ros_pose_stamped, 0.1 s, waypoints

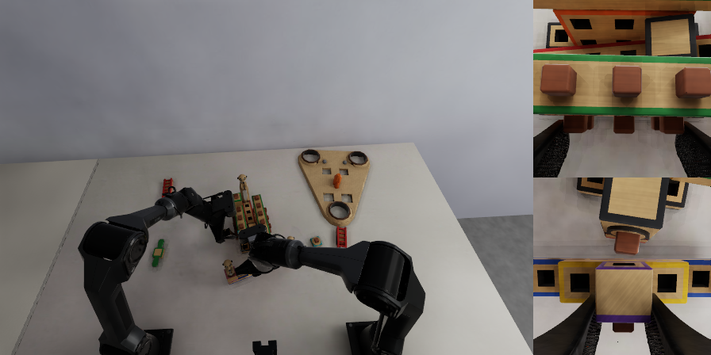R 203 -12 81, 19 7 -98, 33 -94 -1, 31. L 350 90 69, 10 -50 -86, -98 -18 -1, 77. Camera -96 -35 887, 62 0 -79, -3 -100 -3
right_pose: {position: {x: 0.2033, y: -0.0122, z: 0.0810}, orientation: {x: -0.981, y: -0.165, z: -0.102, w: 0.021}}
right_gripper: {position: 0.0309}
left_pose: {position: {x: 0.3499, y: 0.0900, z: 0.0688}, orientation: {x: 0.740, y: -0.619, z: 0.203, w: 0.165}}
left_gripper: {position: 0.0771}

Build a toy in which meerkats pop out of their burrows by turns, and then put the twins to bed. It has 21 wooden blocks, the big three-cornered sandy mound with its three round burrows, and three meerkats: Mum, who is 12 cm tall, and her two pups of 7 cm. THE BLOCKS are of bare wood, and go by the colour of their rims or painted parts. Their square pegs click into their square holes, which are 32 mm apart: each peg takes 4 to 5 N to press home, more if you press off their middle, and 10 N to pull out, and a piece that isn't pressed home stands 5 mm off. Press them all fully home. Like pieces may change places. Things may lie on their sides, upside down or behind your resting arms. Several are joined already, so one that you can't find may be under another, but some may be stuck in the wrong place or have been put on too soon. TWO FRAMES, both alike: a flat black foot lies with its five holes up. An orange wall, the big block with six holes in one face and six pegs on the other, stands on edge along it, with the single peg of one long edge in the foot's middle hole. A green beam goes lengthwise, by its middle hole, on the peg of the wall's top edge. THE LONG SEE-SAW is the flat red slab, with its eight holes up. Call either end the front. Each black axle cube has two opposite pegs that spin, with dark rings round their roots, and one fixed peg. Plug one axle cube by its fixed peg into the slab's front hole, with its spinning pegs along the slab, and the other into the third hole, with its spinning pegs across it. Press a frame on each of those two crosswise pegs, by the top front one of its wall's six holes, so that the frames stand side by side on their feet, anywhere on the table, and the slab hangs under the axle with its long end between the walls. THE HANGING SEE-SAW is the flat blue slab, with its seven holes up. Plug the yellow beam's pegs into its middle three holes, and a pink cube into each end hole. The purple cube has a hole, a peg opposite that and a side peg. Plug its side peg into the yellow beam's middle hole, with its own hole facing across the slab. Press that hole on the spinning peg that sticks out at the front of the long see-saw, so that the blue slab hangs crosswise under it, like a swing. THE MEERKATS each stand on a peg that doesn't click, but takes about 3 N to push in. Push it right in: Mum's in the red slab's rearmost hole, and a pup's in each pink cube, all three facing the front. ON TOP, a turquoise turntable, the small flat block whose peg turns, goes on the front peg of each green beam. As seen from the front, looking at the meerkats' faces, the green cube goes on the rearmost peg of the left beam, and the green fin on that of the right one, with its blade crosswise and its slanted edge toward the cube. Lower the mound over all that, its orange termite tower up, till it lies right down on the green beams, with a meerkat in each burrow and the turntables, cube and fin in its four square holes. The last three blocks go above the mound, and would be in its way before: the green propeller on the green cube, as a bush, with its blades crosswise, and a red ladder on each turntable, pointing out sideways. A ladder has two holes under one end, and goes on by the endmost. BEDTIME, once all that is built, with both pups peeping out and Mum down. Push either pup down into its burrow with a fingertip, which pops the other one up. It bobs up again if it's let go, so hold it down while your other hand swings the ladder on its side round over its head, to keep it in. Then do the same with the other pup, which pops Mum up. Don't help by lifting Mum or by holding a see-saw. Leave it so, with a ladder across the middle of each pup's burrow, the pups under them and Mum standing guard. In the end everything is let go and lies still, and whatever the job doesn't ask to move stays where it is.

right_pose: {position: {x: 0.2040, y: -0.0125, z: 0.0834}, orientation: {x: -0.979, y: -0.169, z: -0.109, w: 0.023}}
right_gripper: {position: 0.0000}
left_pose: {position: {x: 0.3485, y: 0.0902, z: 0.0675}, orientation: {x: 0.741, y: -0.619, z: 0.203, w: 0.165}}
left_gripper: {position: 0.0357}
